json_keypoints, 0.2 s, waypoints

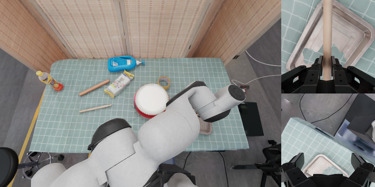R 189 -510 308, -1 5 -100, -59 80 4, 85. L 406 -358 115, 0 1 -100, -91 -42 0, 15. Camera 197 -22 876, 39 4 -92, 7 -100 -1
{"right": {"points": [189.4, -515.9, 427.5, 219.7, -552.4, 305.5, 157.4, -468.1, 309.8]}, "left": {"points": [406.7, -359.0, 234.6, 390.5, -365.5, 114.6, 421.9, -351.0, 114.6]}}

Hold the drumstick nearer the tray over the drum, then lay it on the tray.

{"right": {"points": [189.0, -516.1, 427.5, 219.2, -552.7, 305.5, 157.1, -468.3, 309.9]}, "left": {"points": [405.6, -360.3, 203.7, 396.5, -364.4, 83.7, 414.8, -355.6, 83.7]}}
